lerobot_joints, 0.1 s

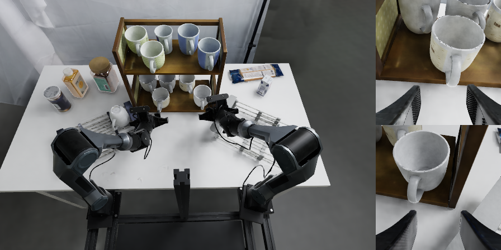R joints 49 91 -37 80 -18 -65, 354 -151 122, 74 12 -66, 17 -99 1, 44. L joints -47 98 -34 -57 -37 19, 353 117 96, 85 -11 -51, -3 -99 17, 46. Camera -162 -22 900, 49 -2 -87, -2 -100 0
{"right_j1.pos": 49.1, "right_j2.pos": 91.2, "right_j3.pos": -37.5, "right_j4.pos": 79.8, "right_j5.pos": -18.4, "right_j6.pos": -65.0, "right_grip.pos": 44, "left_j1.pos": -47.2, "left_j2.pos": 97.6, "left_j3.pos": -34.2, "left_j4.pos": -56.6, "left_j5.pos": -37.1, "left_j6.pos": 18.8, "left_grip.pos": 46}

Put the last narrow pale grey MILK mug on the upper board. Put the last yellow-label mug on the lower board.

{"right_j1.pos": 36.6, "right_j2.pos": 85.1, "right_j3.pos": -33.2, "right_j4.pos": 72.3, "right_j5.pos": -5.3, "right_j6.pos": -75.2, "right_grip.pos": 46, "left_j1.pos": -46.0, "left_j2.pos": 94.0, "left_j3.pos": -31.5, "left_j4.pos": -56.7, "left_j5.pos": -34.0, "left_j6.pos": 11.8, "left_grip.pos": 46}
